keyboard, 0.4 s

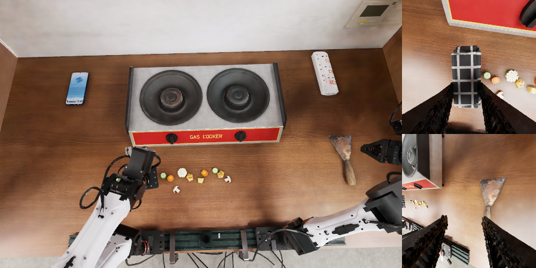R 518 736 232, -45 81 38, 88 47 3, 54. L -192 820 171, -7 94 34, 99 2 16, 46. Camera 899, -1 93 36, 100 1 0

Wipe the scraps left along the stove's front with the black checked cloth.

L> d128 f5 s1 k1 e27 x46
